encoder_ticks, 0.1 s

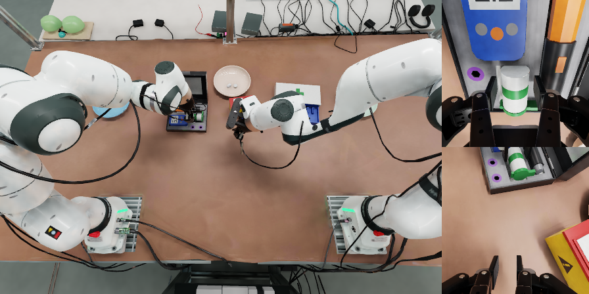R joints 13 31 34 -124 -75 168 38, 376 -17 90, 27 36 -90, 94 -31 16, 26. L joints -30 28 -4 -125 -12 156 -112, 464 189 39, -1 -13 -99, 100 -3 0, 48. Camera -11 32 940, 33 2 -95, -1 -100 -3
2193,2403,2440,636,1190,3962,2477,26,1705,2361,2001,624,1909,3822,774,48

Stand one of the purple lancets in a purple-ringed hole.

2085,2343,2495,555,1230,3921,2144,27,1706,2341,2002,621,1912,3804,776,47
